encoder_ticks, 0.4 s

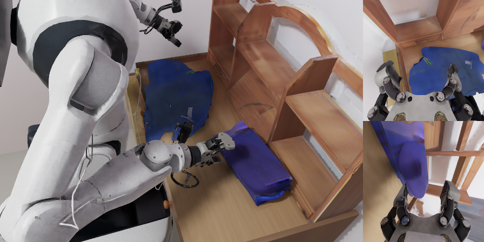R joints -130 -45 83 -130 -146 3 23, 332 -242 147, 93 18 -32, 33 -3 94, 86. L joints 109 -80 -122 -133 52 -29 -62, 356 347 210, 78 -21 -59, -26 -97 1, 120. Camera 49 -735 833, 19 68 -71, 96 -28 0
571,1540,2989,570,387,2081,2309,86,3286,1134,665,537,2639,1719,1347,120

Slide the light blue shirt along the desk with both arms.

555,1552,3010,544,414,2059,2309,90,3286,1134,665,537,2639,1719,1347,120
